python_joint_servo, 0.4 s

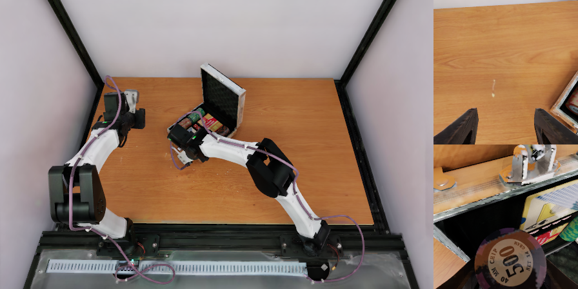R joints 56 132 105 -45 36 -78, 370 57 59, 62 -13 -77, 65 64 41, 40. L joints 2 88 59 -12 4 4, 436 307 162, 76 -4 -65, -7 -100 -2, 46. Camera -178 1 952, 52 1 -85, 0 -100 -1
right.servo_j([0.974, 2.306, 1.837, -0.788, 0.626, -1.366])
right.gripper.move(0.040)
left.servo_j([0.038, 1.529, 1.027, -0.212, 0.064, 0.079])
left.gripper.move(0.046)

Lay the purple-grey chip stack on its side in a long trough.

right.servo_j([0.980, 2.317, 1.781, -0.693, 0.683, -1.348])
right.gripper.move(0.028)
